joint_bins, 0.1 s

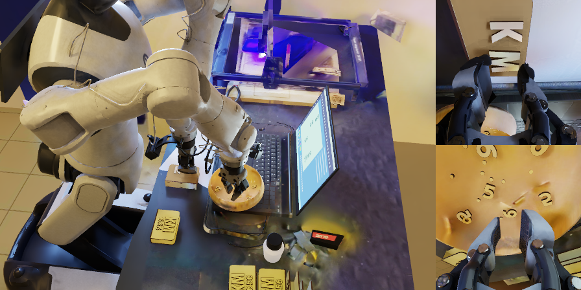R joints 36 -90 -63 -98 38 1 35, 374 -91 68, 2 0 -100, 87 -50 2, 22. L joints 149 101 -134 -113 59 -33 -18, 219 11 52, 3 2 -100, -1 100 2, 28. Camera 436 -860 1037, -10 70 -70, 99 13 -1

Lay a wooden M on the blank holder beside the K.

128 128 128 128 128 128 128 46 128 128 128 128 128 128 128 38
